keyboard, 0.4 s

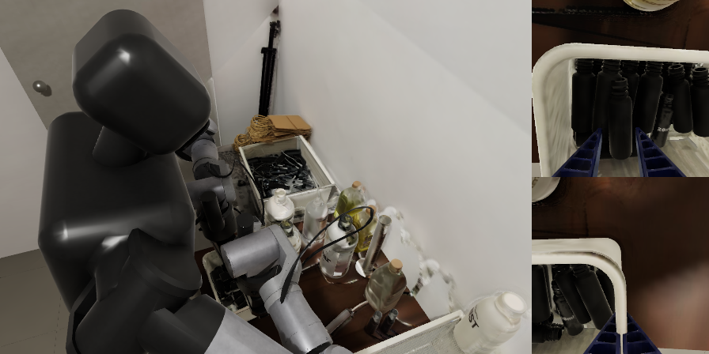R -31 826 377, 2 100 10, 41 8 -91, 4. L -99 829 493, 16 98 -8, 49 -15 -86, 32. Camera 906, 0 70 72, 100 0 0

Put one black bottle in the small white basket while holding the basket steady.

R> x4 L> d7 r76 w48 k1 e4 j3
